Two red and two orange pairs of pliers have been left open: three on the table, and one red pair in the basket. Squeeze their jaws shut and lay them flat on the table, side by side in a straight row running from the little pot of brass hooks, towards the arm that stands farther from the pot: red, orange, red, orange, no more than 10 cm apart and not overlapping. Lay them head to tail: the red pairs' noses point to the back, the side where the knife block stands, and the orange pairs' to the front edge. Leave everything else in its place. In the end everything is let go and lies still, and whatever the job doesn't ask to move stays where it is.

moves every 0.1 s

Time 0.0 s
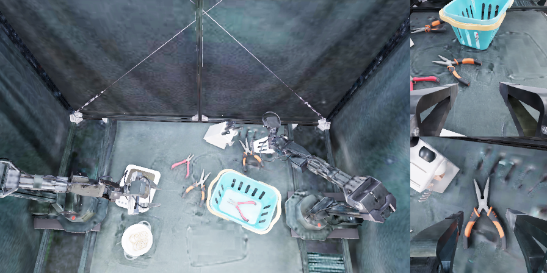C565 R555786379468582547594523524053 L458778317584553503498498600053

R498505500497500497500 L504500507500497502500
R496510500493500494500 L509499513499494503500
R490518502487500488500 L519497529498486506500
R484523503484499485500 L528494542497480508500
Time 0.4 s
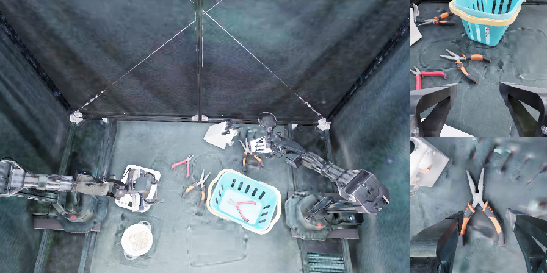C565 R555791379476589539596517521053 L460780321581558509490497600053

R483531503484498485500 L533498555495473513500
R484535503486498487500 L535501563493469515500
R489529503492499492500 L533510566489465519500
R491521503497500497500 L530517566486463522500
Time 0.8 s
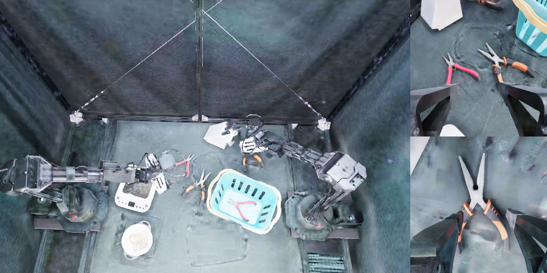C565 R552805378492598521598504520053 L471785345555577532451499587053

R492508504 L524528557479464525500
R493499505 L520535549473465527500
R493495504 L516538536475470522500
R493494503 L513537527480476518500
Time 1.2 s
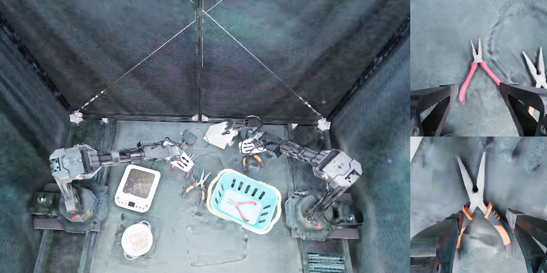C565 R552808378493598520598503520053 L475801361513597521421498561053

R493494503 L510528515489486510500
R493493504 L508521508496493504500
R495494503 L508506504
R497496502 L507496503501499497500
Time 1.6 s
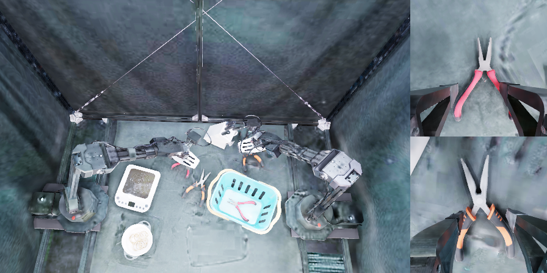C565 R551807379492597521598504520053 L476810362503599514416495554053

R498497501 L507490503501499497500
R499497501 L507490503502499497500
R499497501 L507489502502500497500
R500498501 L507490502502500497500
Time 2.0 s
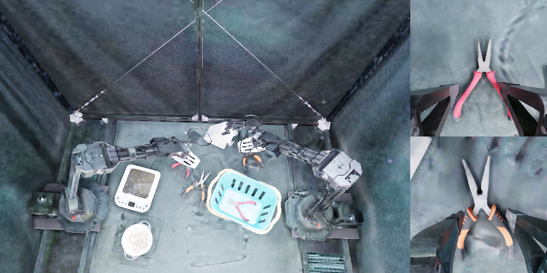C565 R550807379492597521598504520053 L476810363503599514416495553053

L506490502501500497500
L504491501
L503492501
L502493501
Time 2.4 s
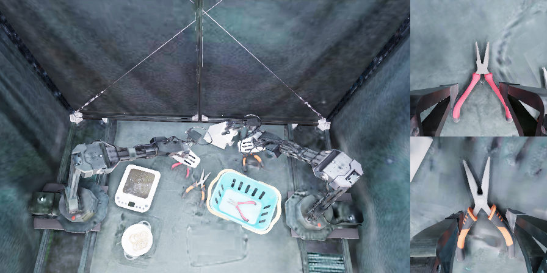C565 R550807379491597521598504520053 L477809363505599515416496553053

L502495500
L501497500
L501498500
hold
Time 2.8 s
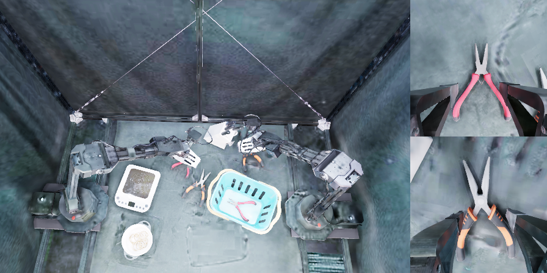C565 R550807379491597521598504520053 L478808363506599515415497553053

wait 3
R499503499 L500503500
R497505498500502500500 L500508499
R498505498 L500511500
R499505497 L498515499
R501510497 L496519499
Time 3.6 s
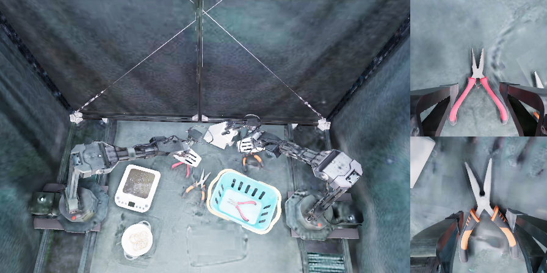C565 R549806379491597523598505518053 L479808364509598516415499553053

R501514498 L494522498499500503500
R502516497 L493523498499500504500
R503517496 L494522499499500504500
R503516496498500498500 L493519499499500504500
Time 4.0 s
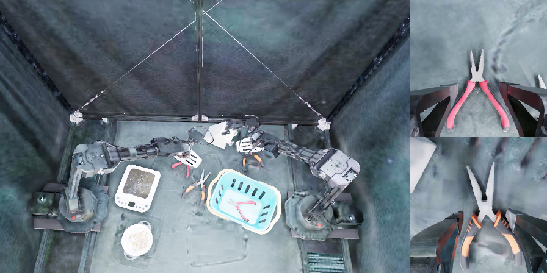C565 R548809380490597524598506518053 L480811364509598516415499553053

R503516496498500498500 L494515499499500504500
R504513496498500497500 L494513498499500503500
R504510495498500497500 L495512498499500503500
R504509495498499498500 L494512498499500503500
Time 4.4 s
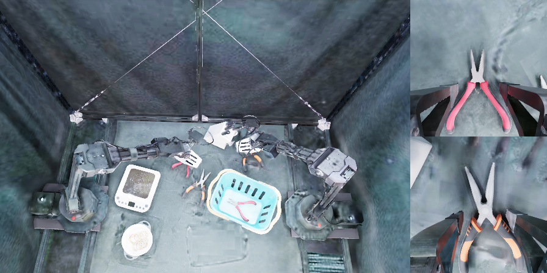C565 R548811381491597523598505518053 L480812364508598516415498553053

R503508495 L494512498499500503500
R504508495 L495510498
R504508495498500498500 L496507499
R504506495 L497504499
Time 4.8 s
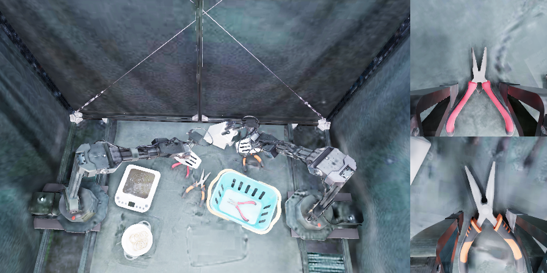C565 R548811380491597523598505518053 L479813364507599516416497553053

R503504496 L497504499
R502503497 L498503498
R501502498 L499503499
R501501498 L498503499
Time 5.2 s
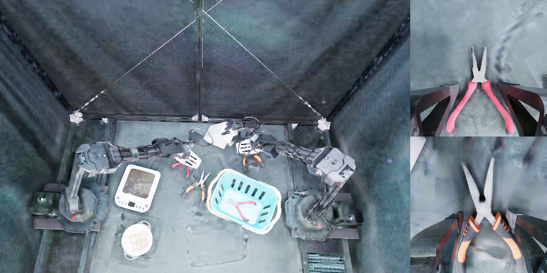C565 R549812380492597522598504518053 L479813364507599516416497554053

L498503499
L498503498
L498503499
L498503499
L498503499
L498503499
L498503499
L499502499
L498503499
L498501499499499501492
L498500499499499501492
R500500500500500500460 L499500498499500501460
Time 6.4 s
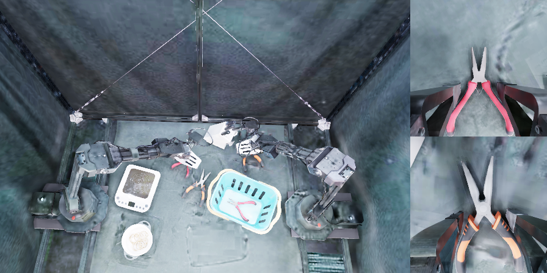C565 R549813379492597522598504518047 L479813364506599516415497553041

R500500501500500500460 L499500499500500500460
R500500500500500500460 L500500499500500500465
R500500501500500500470 L500501500500500500468
R500500501500500500470 L500501499500500500468
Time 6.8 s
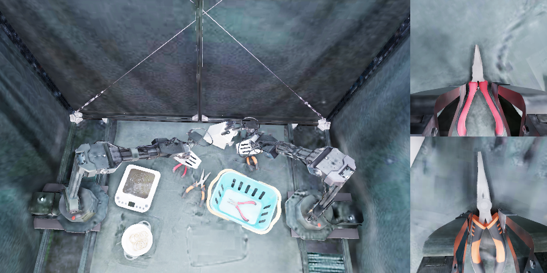C565 R549813379492597522598504518031 L478813364506599516415497553033

R500500501500500500470 L500501499500500500468
R500492501 L500493499
R500484501 L500485499
R499469502 L500470499
R496456504 L502455500
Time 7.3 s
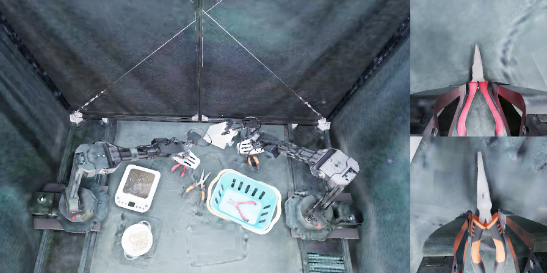C565 R551808378494598520598503518031 L476811363502599514415494553033

R495458506 L507451502501501497490
R495466505 L508457503501501496490
R496479505 L508470503501501496490
R496486506 L507478503502500496490
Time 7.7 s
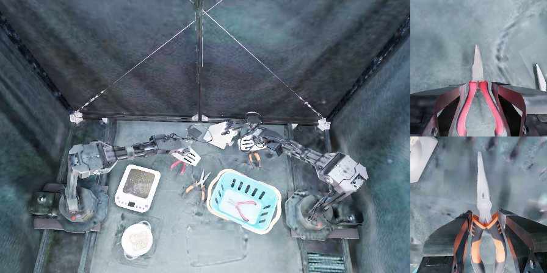C565 R550800378493598520598503518031 L477803363502599514415495553033

R496491505 L507482503502501496490
R495491506 L507483502502501496490
R495492506 L507483503502500496490
R496492506 L506484503502500496490
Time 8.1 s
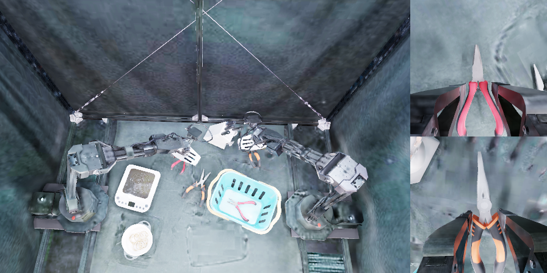C565 R550799378493598520598503518031 L477801363504599514415495553033

R497494504 L506487502501500497490
R498496503 L503493501
R499498502 L502496501
hold
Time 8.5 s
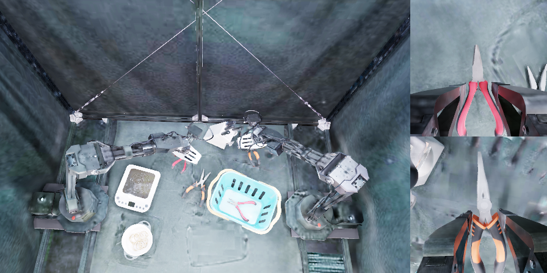C565 R549798379492597521598504518031 L478799364505599515415497553033

hold
hold
hold
R501493496500499500490 L498500492500499500490
R502486491 L497500483500497500490
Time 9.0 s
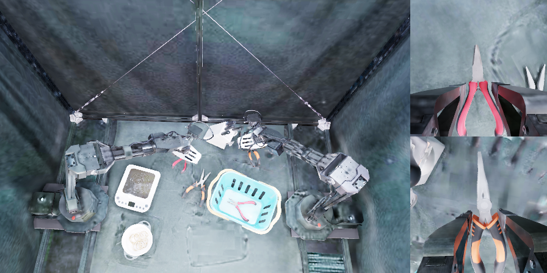C565 R549796379492597522598504519031 L479798363506599515414497552033

R504471482500497500490 L493501463500494501490
R505461472499495499490 L490504448499492502490
R502454460499489499490 L488504434499490502490
R500453452499483497490 L485505429499489502490
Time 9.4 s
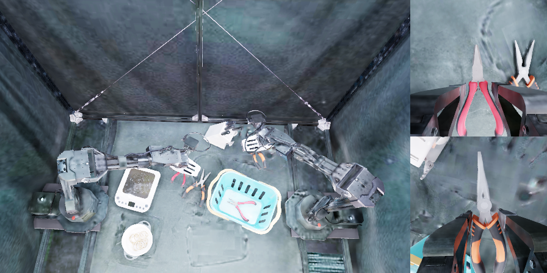C565 R551782369491597521596504527031 L477797346505599516409498541033

R492463443498472495490 L483505426500488502490
R485475436497464493490 L482505427500488502490
R478491432496457492490 L481506427500488503490
R475499431495453492490 L481506428500488503490
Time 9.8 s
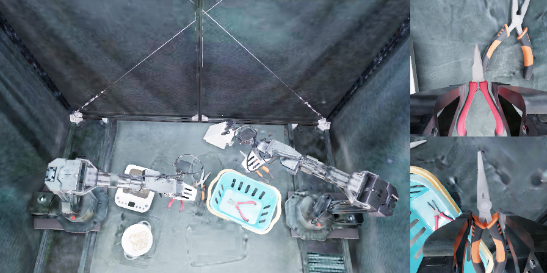C565 R546773348490599513574499567031 L473796320503599516403499524033

R473504431495451493490 L480507429500488503490
R473505431495451495490 L480507430501488504490
R473507430495451496490 L480508430501488504490
R473508430495451497490 L481510431501488503490
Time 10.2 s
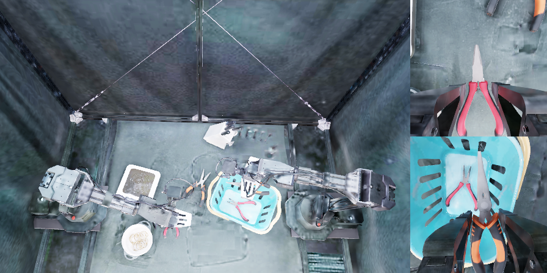C565 R536773325489599502521500598031 L468795295500599516400499508033

R473508430495451498490 L486527447501491503490
R473507430495451499490 L489543463502494504490
R473507430495451501490 L494545484502497504490
R474508429494451502490 L494541496502499504490
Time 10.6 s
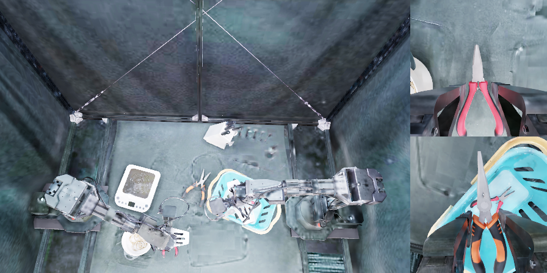C565 R526774302490599490460505591031 L467804281499599516400499502033

R475509429494453504490 L493533503502499503490
R475511428495455504490 L491530505502499504490
R477517429496460504490 L491523505502499504490
R480522429496464502490 L490518505503500505490
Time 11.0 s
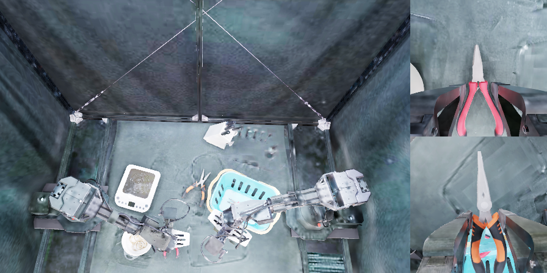C565 R517777278492598480418505557031 L467809281500599515400500501033

R487537444497469500490 L490515505503500505490
R492547457498471499490 L490515505502499505490
R501554487500477498490 L491514504502499504490
R506554508500482499490 L491513505502499504490
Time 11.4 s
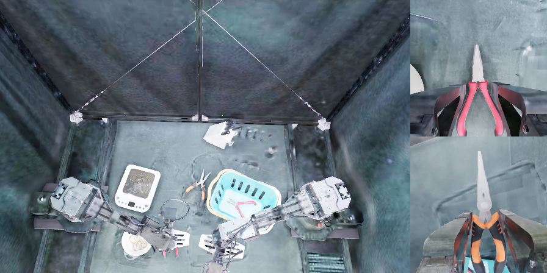C565 R513791266498597477403503524031 L466810282498599516400498501033

R512554521500486498490 L492510503502500503490
R514554526500488496490 L495506502
R513543521500492496490 L497503501
R513534513500495496490 L499502500
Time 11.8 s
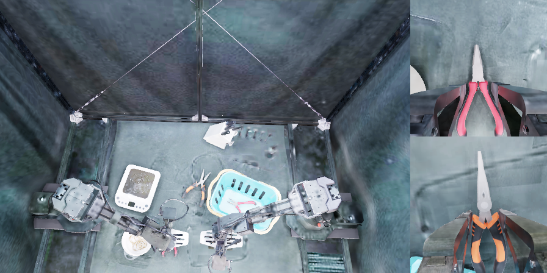C565 R515805274501597477400503509031 L465812282496598518400496501033

R511526506500498496490
R510523502499500496490
R510518502500501496490
R509512501500501496490
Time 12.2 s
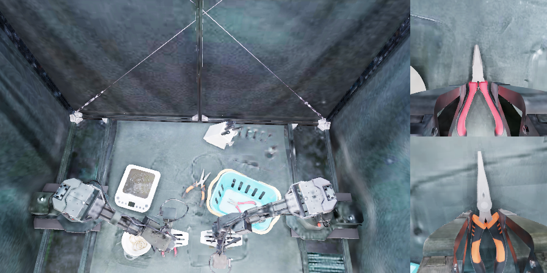C565 R515810274501597476400503507031 L465812283496598518400496501033

R509509501500501496490
R510509501500501496490
R509508501500501497490
R509508501500501496490
R507506500500501497490
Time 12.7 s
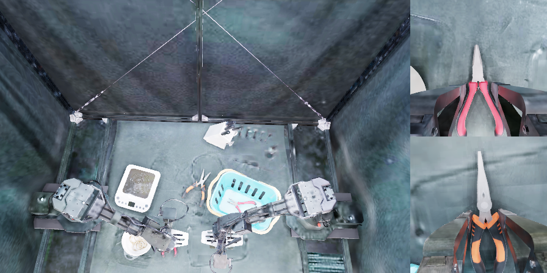C565 R516811275503597476400505508031 L465812282496598518400496501033

R504504500
R503502500
hold
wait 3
R500499500500500500518 L500498500500500500516
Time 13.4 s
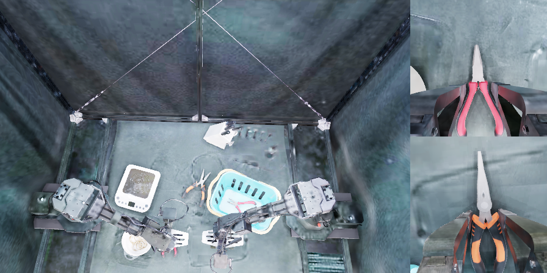C565 R517812275504597476400506508032 L465812282496598518400496501033

R500498500500500500518 L500497501500500500516
R500490500500500500520 L500489500500500500519
R500482500500500500506 L501481500500500500507
R497462500 L504464508499503500500
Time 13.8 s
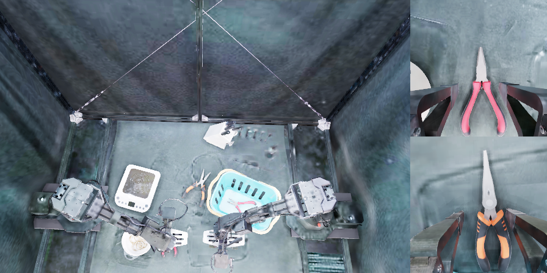C565 R519810275507597477401509508052 L464810283494598519400494502051

R494443500500499503500 L509449515497507499500
R494431503500504503500 L517458538495516500500
R497427506502509502500 L523474559493522501500
R502433518505524501500 L526488572492525502500
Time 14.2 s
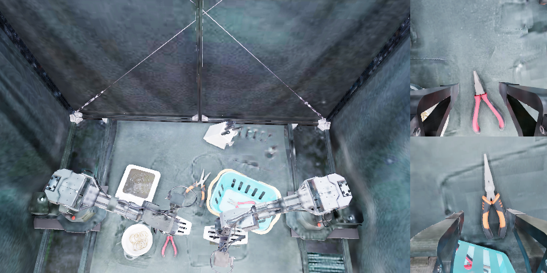C565 R519792276506597477401510514052 L467800293494599515403491522051

R507440528508536499500 L527493574492526501500
R509454537508546500500 L527495572492527500500
R511466540509549500500 L526499572493527500500
R514480541508551501500 L523506565494524500500
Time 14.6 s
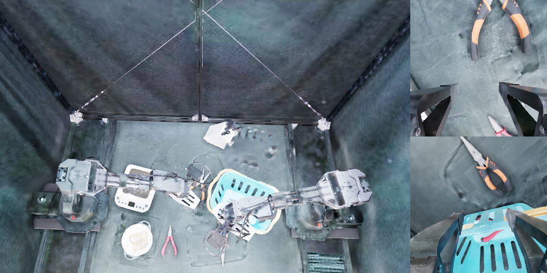C565 R523776287500599486424509564052 L474799318495600506417492556051

R517489541508551501500 L521511558494520499500
R516495542507551502500 L515517535496512499500
R516499542506551503500 L510520518498505498500
R515508542505551505500 L508513505
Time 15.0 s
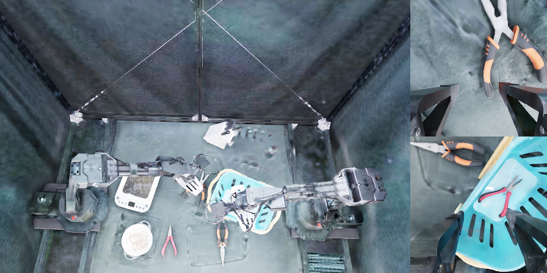C565 R531775303494600498488501599052 L479806332495600501428496570051

R516515542505551507500 L506505501
R513530537504544507500 L503500502
R510543531503536507500 L502500501
R506552520502521505500 L502500501
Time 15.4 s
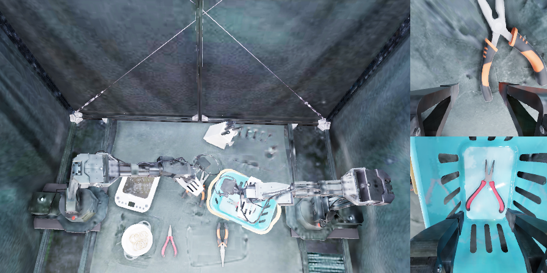C565 R536786314488599507541499591052 L479807332496600501429496570051

R502554511502510503500 L502500501
R500545505 L502500501
R499536503 L502499501
R498520502 L502499501
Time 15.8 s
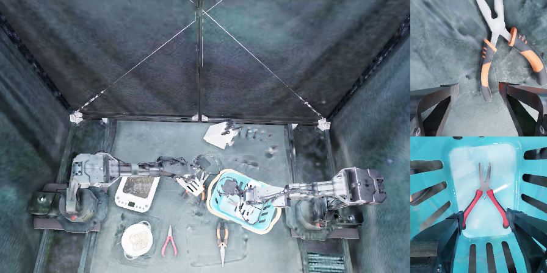C565 R537799316487599508546499589052 L479807332496600501429496570051

R499510502 L502498501
R499504502 L502498501
R499503502 L501499501
R499502502 L501499501
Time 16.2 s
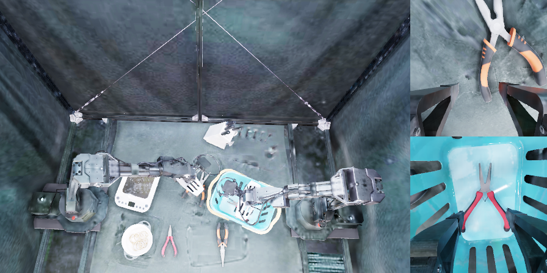C565 R537801316487599508546499589052 L479807332496600501429497570051

R499502502
R499502501
R499501501
hold
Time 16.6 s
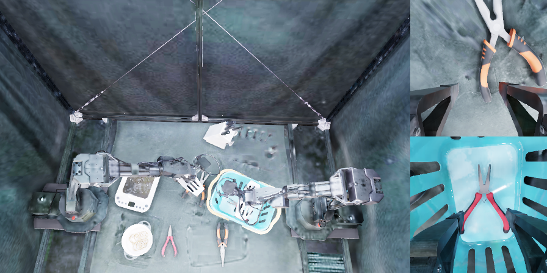C565 R537802316487599509546498589052 L480807332497600501429497570051

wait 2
R500501503500502500500 L498503501
R500502506500504500500 L497507501
R500506505500504500500 L497511501
R500510502 L495514500
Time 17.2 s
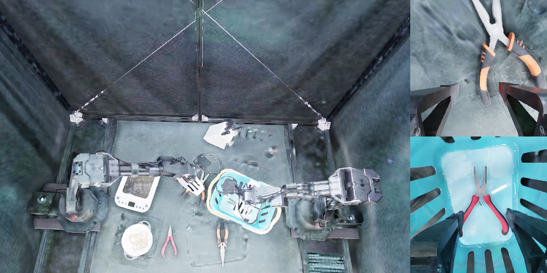C565 R537803318487599510549498587052 L481808333498600501429498570051

R501514501 L494516500
R501515500 L494516499
R501514500 L495514500
R500512500 L497512500
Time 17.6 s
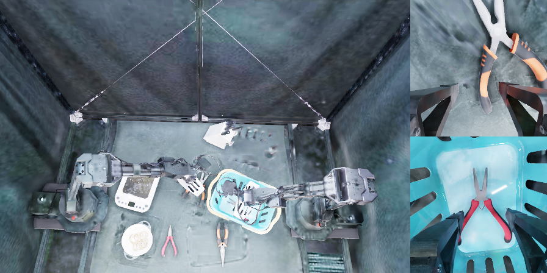C565 R537807318488599510549498587052 L481811333499600501429498570051

R501512500 L496510500
R501511500 L496506500
R500509500 L496504500
R499507501 L496503499
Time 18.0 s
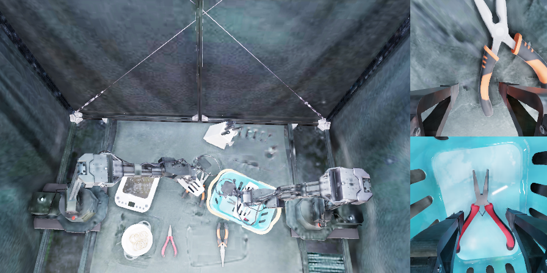C565 R536811318488599510549498587052 L481812333498600501429498570051

R499504501 L496503499
R500502500 L496503499
L496503499
L497503499
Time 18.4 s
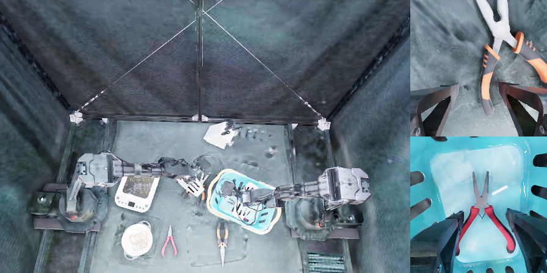C565 R536812318487599510549498587052 L480813333497600501429497570051

L498502500
hold
hold
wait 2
R500500500500500501460 L499500500500500501460
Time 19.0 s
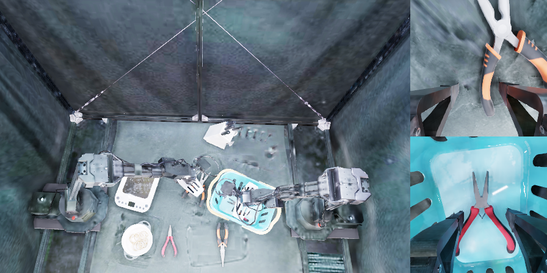C565 R536812318487599510549498587046 L480813333497600501429497570045

R500500500500500500460 L500500500500500500460
R501500500500500500461 L500500500500500500461
R501500500500500500471 L501500500500500500480
R500500500500500500471 L500500500500500500486
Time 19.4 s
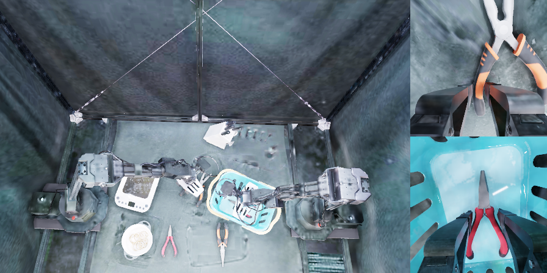C565 R536812318487599510549498587030 L480813333497600501429497570015

R501500500500500500471 L500500500500500500486
L500500500500500500486
R500492500 L495499500
R501484500 L490498500
R499470500 L482497500
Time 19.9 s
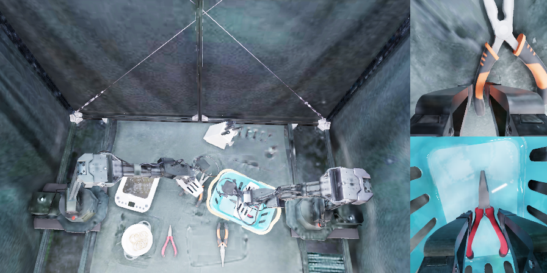C565 R538810318489599510550497586030 L478813333497600501429497570015

R495458500 L476497499
R492460500 L474498499
R492467500 L474498499
R492479500 L478497499
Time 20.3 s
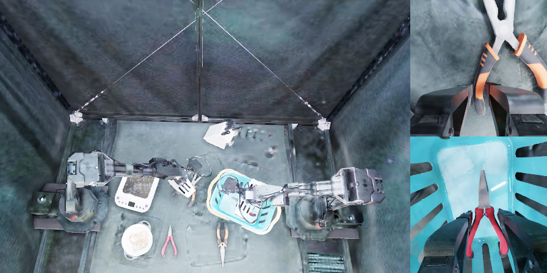C565 R538800318490599510550497586030 L470813332496600501429497570015

R492487500 L481497500
R492491500 L489496500500500499538
R491491500500499503490 L495496500500500499538
R493494501 L499494500500500499531
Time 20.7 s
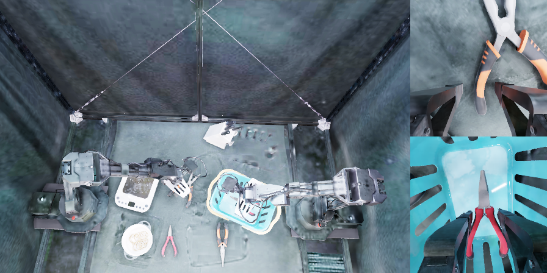C565 R537798318488599509550498587030 L466813332495600501429496570046

R496496500 L500492500500499499511
R498498501 L500486500
L501480501
L506472503501497498500
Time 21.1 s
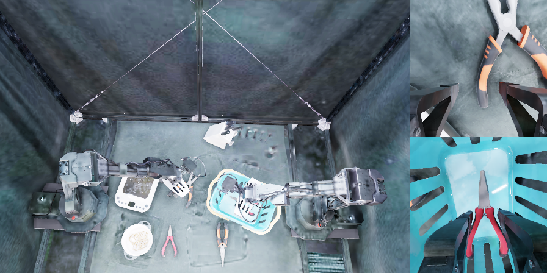C565 R536797318487599509550498587030 L465811332494600500429495570051

L512467505501495497500
L522474510501488497500
L530484515501482497500
L534495517500480498500
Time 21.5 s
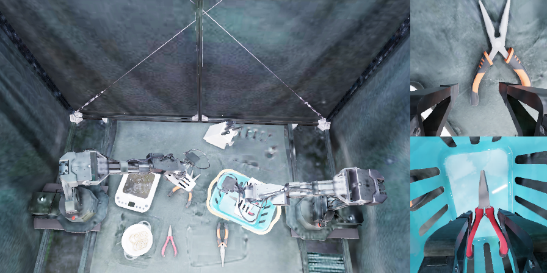C565 R536797318487599509550498587030 L472804335495600501419496559051

L533501517500480499500
L525505513500485499500
L518507508500490499500
L511504504500495499500
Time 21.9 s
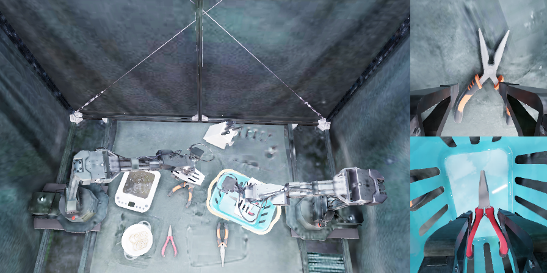C565 R536797318487599509550498587030 L479807339495600500411495545051

L507500502
L505497501
L505496501
L504497501
L504497501
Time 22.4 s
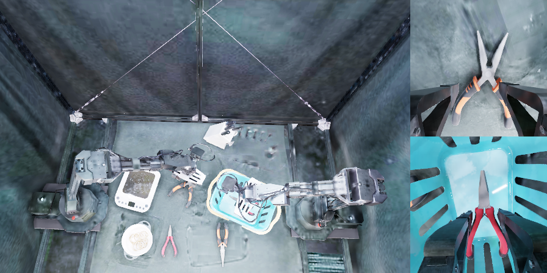C565 R536797318487599509550498587030 L479807339495600500410495544051

L503498501
L502499501
L502498501
L501500500
